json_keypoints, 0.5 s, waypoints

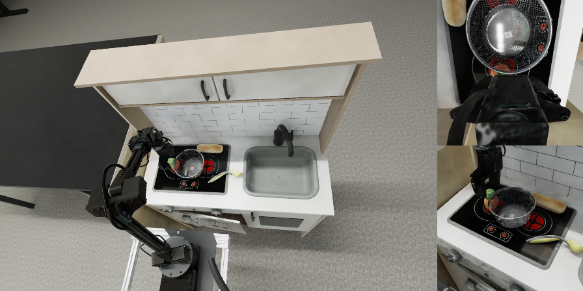R 297 80 75, -10 -2 -100, -100 0 10, 48. Camera -10 -252 766, 45 20 -87, 7 -98 -19
{"arm": {"points": [308.6, 82.3, 194.3, 331.1, 80.0, 71.6, 263.4, 80.0, 78.1]}}

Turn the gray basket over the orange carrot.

{"arm": {"points": [361.2, 45.8, 203.5, 360.7, 46.3, 80.7, 311.9, 31.7, 91.9]}}
